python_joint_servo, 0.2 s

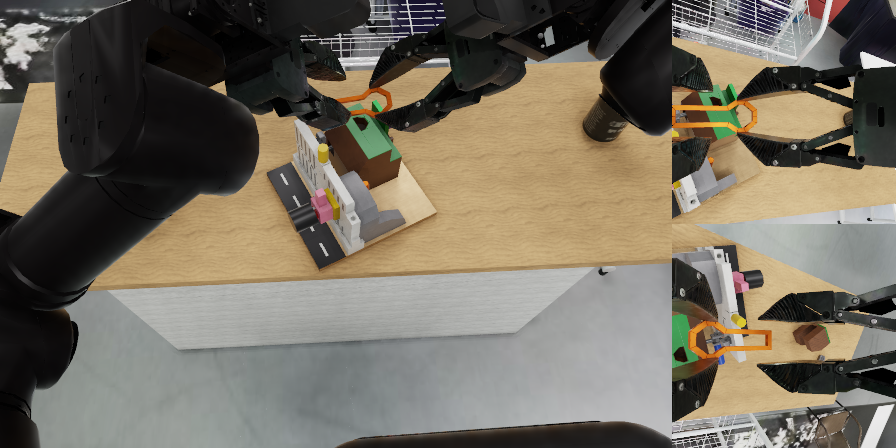R joints -76 -43 64 -99 -27 33 59, 546 -22 346, 18 69 -70, 93 11 35, 37. L joints -64 28 -46 -114 -20 70 -86, 533 28 370, 36 -52 -77, -93 -11 -36, 38. Camera 136 55 827, 45 -2 -89, -5 -100 0
right.servo_j([-1.332, -0.746, 1.122, -1.726, -0.479, 0.572, 1.037])
right.gripper.move(0.037)
left.servo_j([-1.118, 0.480, -0.811, -1.997, -0.351, 1.230, -1.506])
left.gripper.move(0.038)

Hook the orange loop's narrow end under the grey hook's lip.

right.gripper.move(0.000)
left.servo_j([-1.096, 0.466, -0.817, -1.981, -0.353, 1.217, -1.483])
